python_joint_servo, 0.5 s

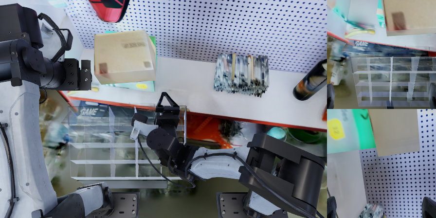R joints 64 96 34 42 55 -63, 287 49 147, 97 13 -19, 21 -16 96, 85. L joints 12 78 99 -83 4 10, 280 275 319, 47 2 -88, 1 -100 -2, 95. Camera -30 34 798, 42 1 -91, 0 -100 -2
right.servo_j([1.118, 1.680, 0.594, 0.740, 0.965, -1.094])
right.gripper.move(0.085)
left.servo_j([0.201, 1.355, 1.727, -1.454, 0.072, 0.179])
left.gripper.move(0.095)

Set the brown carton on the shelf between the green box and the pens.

right.servo_j([1.169, 1.916, 0.828, 0.940, 0.931, -1.468])
right.gripper.move(0.096)
left.servo_j([0.210, 1.347, 1.718, -1.452, 0.116, 0.192])
left.gripper.move(0.096)
